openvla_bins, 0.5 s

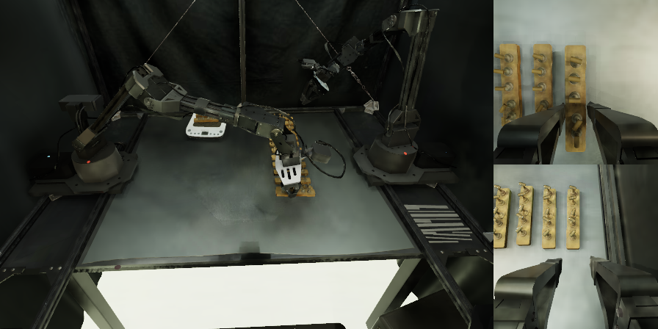R 239 -270 1148, -63 61 48, 0 -62 79, 27. L 128 77 786, 28 75 60, 1 63 -78, 22. Camera 588, -1 -79 -62

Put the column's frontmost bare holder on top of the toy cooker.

128 128 128 128 128 128 126 129 127 128 128 128 126 0
